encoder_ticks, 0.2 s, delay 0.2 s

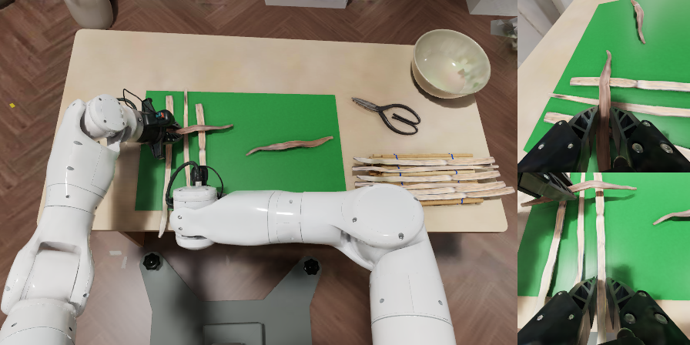R joints -17 -83 -18 -87 135 -1 -68, 413 84 22, 43 4 -90, 10 -100 0, 14. L joints 51 -71 -72 -51 27 6 -66, 579 168 32, 34 -51 -79, -93 -30 -21, 15. Camera 150 11 890, 36 -7 -93, 3 -100 8
1850,1102,1838,1057,3588,2036,1272,14,2629,1243,1232,1467,2359,2117,1300,15

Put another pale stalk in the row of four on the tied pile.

1832,1211,1789,804,3518,1900,1187,0,2629,1243,1232,1467,2359,2117,1300,0
